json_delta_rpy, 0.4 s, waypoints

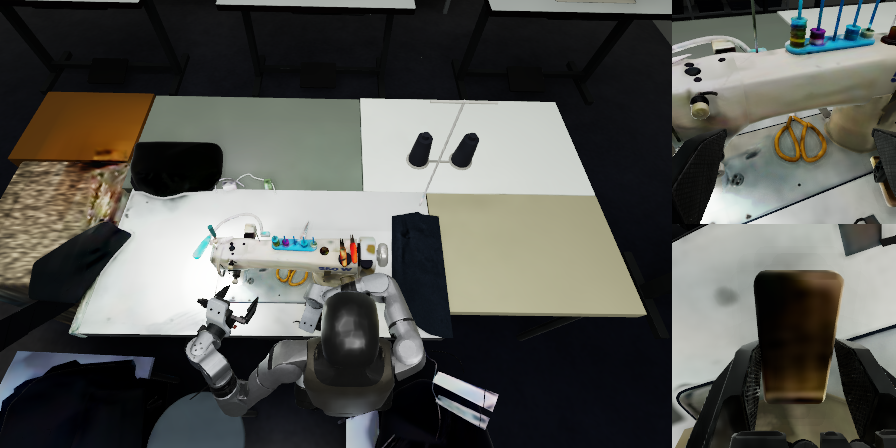R 181 85 42, 2 -1 -100, 34 94 -1, 41. L 161 284 260, 90 -35 -27, -35 -93 3, 82. Camera -112 42 1145, 49 0 -87, 2 -100 2

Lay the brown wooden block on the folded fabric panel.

{"right": {"position": {"x": -8.2, "y": -160.9, "z": 0.4}, "rotation": {"roll": 0.0, "pitch": 0.1, "yaw": -10.2}, "grip": 0.24}}
